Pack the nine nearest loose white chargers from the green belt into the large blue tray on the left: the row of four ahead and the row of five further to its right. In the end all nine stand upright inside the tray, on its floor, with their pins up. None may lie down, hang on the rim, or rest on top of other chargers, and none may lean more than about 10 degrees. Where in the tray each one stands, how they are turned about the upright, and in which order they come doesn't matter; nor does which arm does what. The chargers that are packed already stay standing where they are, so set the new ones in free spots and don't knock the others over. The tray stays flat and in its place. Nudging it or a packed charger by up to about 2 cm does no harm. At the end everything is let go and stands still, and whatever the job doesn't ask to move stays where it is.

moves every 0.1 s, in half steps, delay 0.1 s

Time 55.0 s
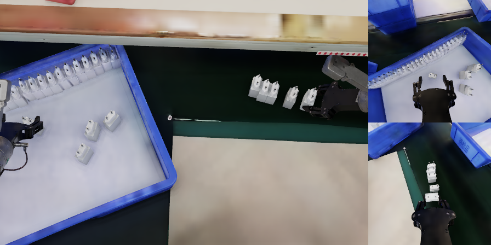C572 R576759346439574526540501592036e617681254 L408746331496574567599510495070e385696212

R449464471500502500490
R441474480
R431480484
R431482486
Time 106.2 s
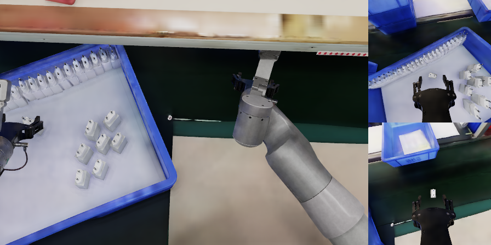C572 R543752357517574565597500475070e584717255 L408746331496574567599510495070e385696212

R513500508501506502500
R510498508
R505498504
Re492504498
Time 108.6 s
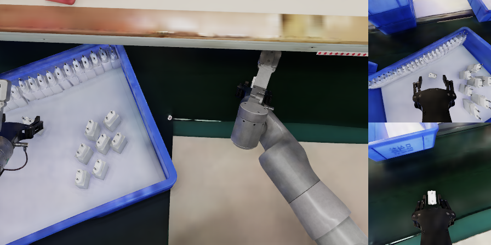C572 R546773361520574564596500471035e579720253 L408746331496574567599510495070e385696212

R500500500500500500472
R500498500500500500480
R500500500500500500480
R500500500500500500480
R498480494
R496462491
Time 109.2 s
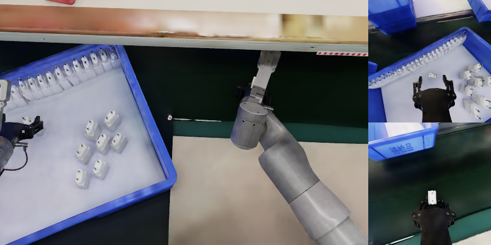C572 R546773361520575564596500471021e579720253 L408746331496574567599510495070e385696212

R497450488
R497448485
R499468491e495508489
R501490497e492508491
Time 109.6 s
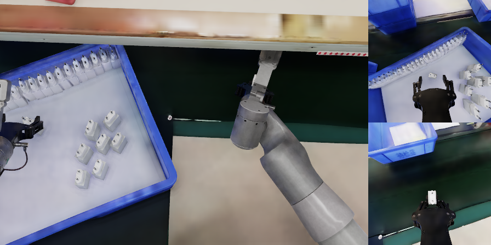C572 R545764359520574564596499471021e580720252 L408746331496574567599510495070e385696212

R498504497
hold
hold
hold
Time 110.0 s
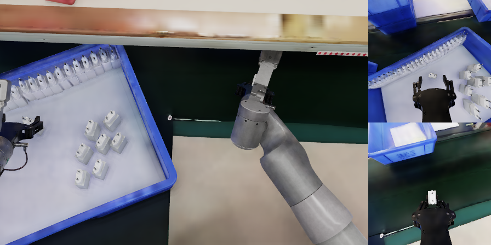C572 R545763358520574564596500471021e579721251 L408746331496574567599510495070e385696212

hold
R479490487500490500490
R460480476500478500490
R448472470501470502490
R447472468500470500490
R446470466500470500490e506508484
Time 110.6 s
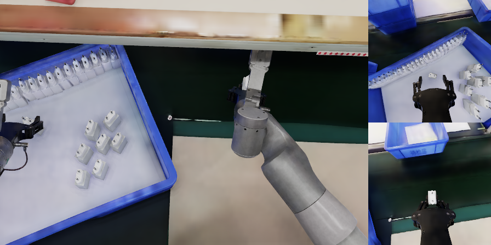C572 R537759354509574566599500486021e581721249 L408746331496574567599510495070e385696212

R443470466500470500490e502508484
R443472466500470500490
R443472466500470500490
R443472466500470500490
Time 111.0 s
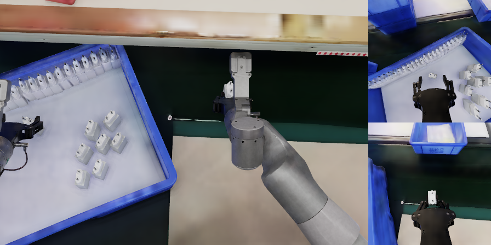C572 R526753347495575566600500508021e583722247 L408746331496574567599510495070e385696212

R442470467501468502490
R443472469501468502490
R444476468502468499490
R443478466502468499490
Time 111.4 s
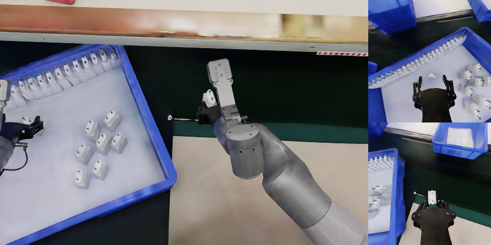C572 R513748340479575563595501530021e586720249 L408746331496574567599510495070e385696212

R443478466502468499490e527464533
R442482467502468499490e530458540
R445482472503468498490
R444484470502466499490
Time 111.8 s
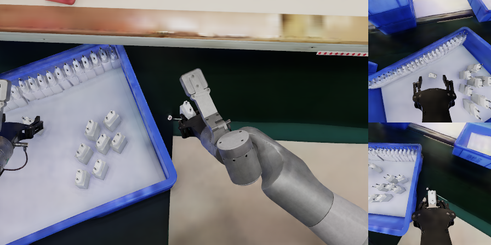C572 R501745332465575557586501552021e589715254 L408746331496574567599510495070e385696212

R442488467502466499490
R443490469502468499490e511456541
R440494465502468499490e510450547
R446492474503468498490
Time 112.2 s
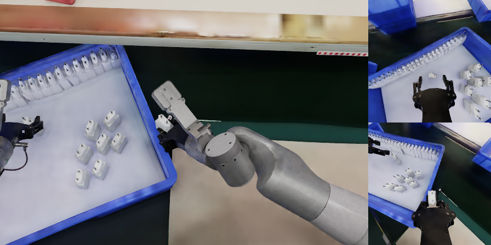C572 R488744324452575546570502571021e590709260 L408746331496574567599510495070e385696212

R445494472502466499490
R441500470502466499490
R441504470502468499490
R443516469502470499490e481458539
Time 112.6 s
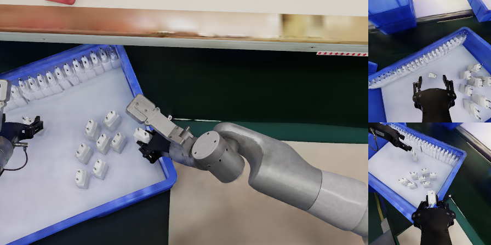C572 R476744317442575534551501586021e589702267 L408746331496574567599510495070e385696212

R447526471502472499490e477460537
R459542482503476498490
R467552486502482499490
R479564490499490498490
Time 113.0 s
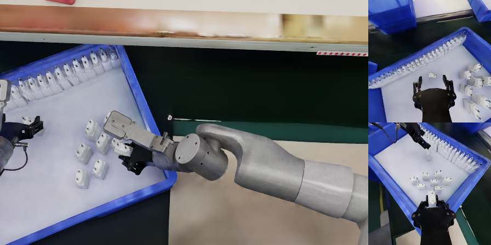C572 R466750311437574523534500594021e584697273 L408746331496574567599510495070e385696212

R487568495500494500490
R495568496
R501566497
R499550498
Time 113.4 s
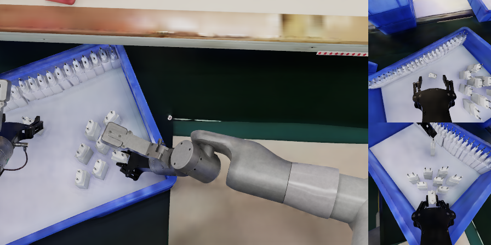C572 R464763311436574521531500595021e581699273 L408746331496574567599510495070e385696212

R501536497
R499518498500500500514
R502508499499500498514e498510494
R499502498500500500513
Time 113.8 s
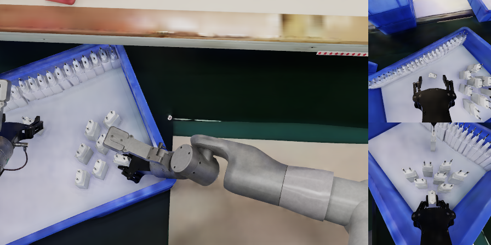C572 R464769311437575520530500595026e580701272 L408746331496574567599510495070e385696212

hold
hold
hold
hold
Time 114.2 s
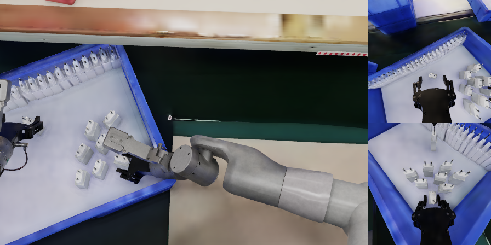C572 R463769310436574520530500595034e580702271 L408746331496574567599510495070e385696212

R503478501
R507456500
R508428502
R513414501
R516408502503500501537
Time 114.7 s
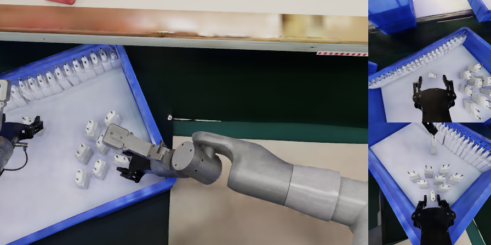C572 R465760309437575520531501595034e582699272 L408746331496574567599510495070e385696212

R518412502503500501537
R511448502500500500526
R505482504500500500508
hold
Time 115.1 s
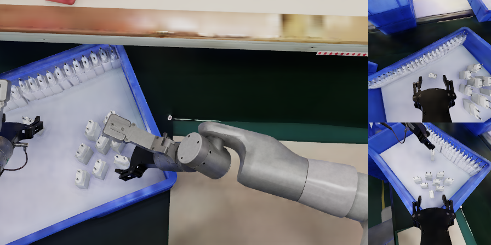C572 R467747309436575520530501595070e586695273 L408746331496574567599510495070e385696212

hold
hold
hold
hold
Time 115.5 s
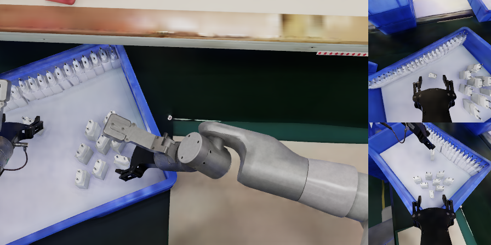C572 R467747309437575520530501595070e586695273 L408746331496574567599510495070e385696212

hold
hold
hold
hold
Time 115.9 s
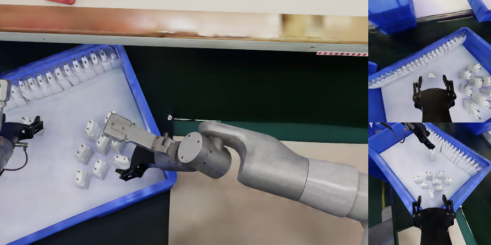C572 R468747309437575520530501595070e586695273 L408746331496574567599510495070e385696212

hold
hold
hold
hold
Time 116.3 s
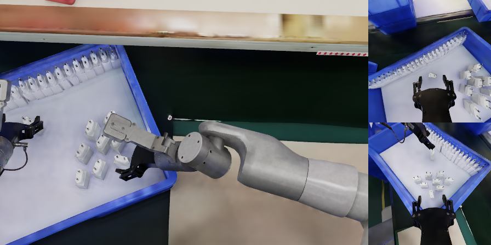C572 R468747309437575520530501595070e586695273 L408746331496574567599510495070e385696212

done
